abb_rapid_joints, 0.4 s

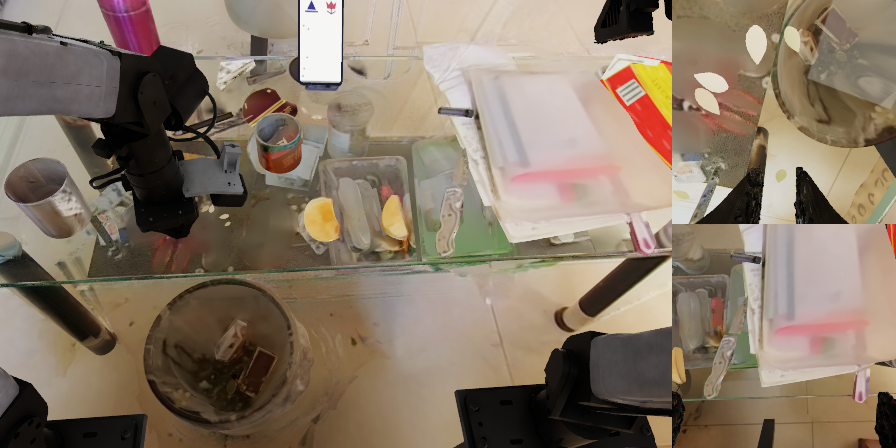R joints -14 77 99 -84 -5 -12, 275 -331 307, 48 -3 -88, -3 -100 1, 94. L joints -24 101 61 -49 0 51, 272 158 17, 0 -1 -100, -97 -24 0, 19. Camera -82 0 558, 54 -8 -84, -8 -100 5
T_ROB_R: MoveAbsJ [-14.3,76.7,99.1,-83.9,-5.3,-11.6], vmax, fine, tool0;
T_ROB_R: g_MoveTo 94.0;
T_ROB_L: MoveAbsJ [-23.7,101.2,60.8,-48.9,0.2,51.5], vmax, fine, tool0;
T_ROB_L: g_MoveTo 18.7;

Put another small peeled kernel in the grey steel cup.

T_ROB_L: MoveAbsJ [-23.5,102.3,60.6,-48.3,-0.2,51.9], vmax, fine, tool0;
T_ROB_L: g_MoveTo 18.6;
